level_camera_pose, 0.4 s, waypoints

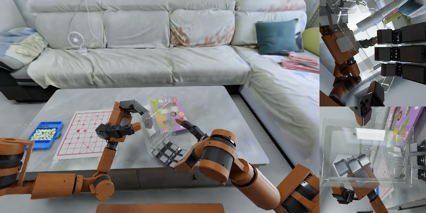R 54 525 426, -56 -44 70, 77 -59 25, 114, tips -128 -30 147, -226 -162 111, -204 -195 108, -176 -221 95. L -62 431 384, 84 -9 -53, 54 17 82, 15, tips -135 66 122, -122 93 117, -85 107 115, -64 133 105. Base. Camera 681, 0 67 74, 100 0 0
R514631357444456570577441525114t500500500i500500500m500500500r500500500 L485608346584491447554517582015t500500500i500500500m500500500r500500500 B500500500

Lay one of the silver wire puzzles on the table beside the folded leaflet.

R511631358445454570578443524114 L483609348584486447555518582014
